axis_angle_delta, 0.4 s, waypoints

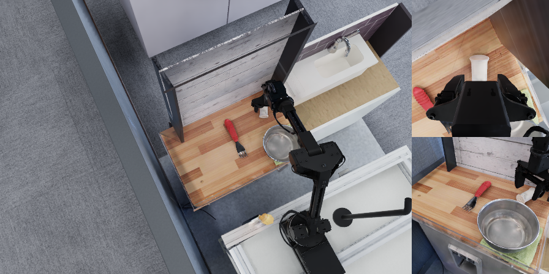R 368 -84 47, -2 0 -100, -48 -88 1, 49. Camera 120 247 1066, 23 -11 -97, -44 -90 0

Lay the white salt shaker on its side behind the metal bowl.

position: -0.6 0.3 5.2; rotation: -0.18 -0.98 -0.03 0.9; gripper: 5.1
